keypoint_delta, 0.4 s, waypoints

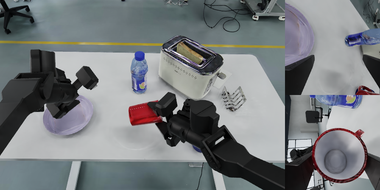R 43 492 318, -68 33 65, 27 94 -19, 68. L -185 489 390, 32 74 59, 72 -59 36, 86. Camera 669, 1 78 62, 100 -2 0

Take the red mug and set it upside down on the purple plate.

R498496496515487510469473490 L564514416510405523594459533
